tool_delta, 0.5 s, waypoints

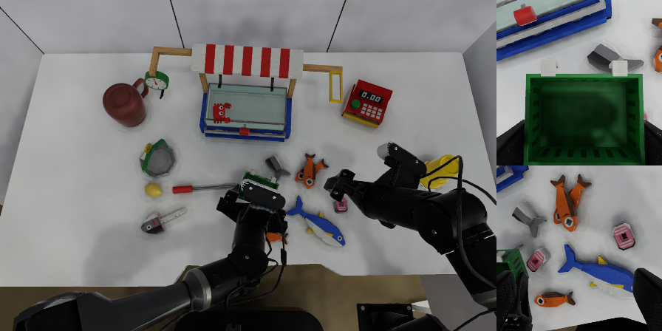R 196 593 135, -26 91 33, 86 37 -35, 90. L 16 680 152, 8 71 70, 93 20 -31, 78. Camera 757, 0 95 31, 100 0 0

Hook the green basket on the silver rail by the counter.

R520574470505548491499 L514412540498466474494
